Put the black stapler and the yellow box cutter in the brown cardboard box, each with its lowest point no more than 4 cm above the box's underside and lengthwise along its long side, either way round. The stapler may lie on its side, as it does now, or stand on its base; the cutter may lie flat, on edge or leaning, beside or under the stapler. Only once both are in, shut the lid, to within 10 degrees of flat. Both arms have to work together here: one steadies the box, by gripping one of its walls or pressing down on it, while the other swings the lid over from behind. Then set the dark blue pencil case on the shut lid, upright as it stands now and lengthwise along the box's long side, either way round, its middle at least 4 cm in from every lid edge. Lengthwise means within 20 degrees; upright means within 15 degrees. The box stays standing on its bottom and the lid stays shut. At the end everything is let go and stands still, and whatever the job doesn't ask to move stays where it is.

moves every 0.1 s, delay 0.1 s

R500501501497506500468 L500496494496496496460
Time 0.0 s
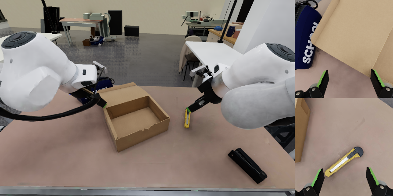C538 R556592362480586546578485561088e606479244 L447594362517587546585511448087e401479243

R500502502494511501468 L501493488492491491460
R499503504489518500471 L502485479487487485460
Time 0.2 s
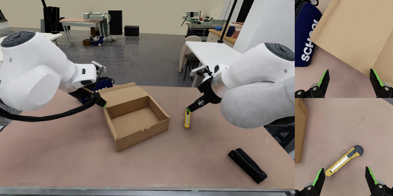C538 R556593362482588545582488556080e605479244 L447593361519588544588505452080e400480242

R499505505486524501481 L502483474484483482460
R499504506485526500491 L503481472483482480460
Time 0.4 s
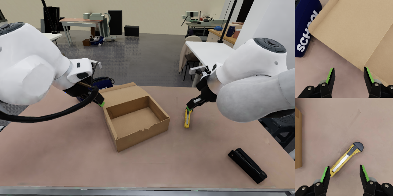C538 R557594362488591539590494544060e602479246 L448590356525590537592490463059e396480238

R498504506485526501500 L503482472483482480460
R499505505484526501500 L503483472483481480460
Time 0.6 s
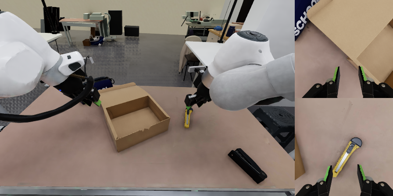C538 R556595363494595530597498525055e600479249 L448586351533590530594472479038e391481232

R498504506484526501500 L502482472482481480467
R498504506485525501500 L503481472483481480477
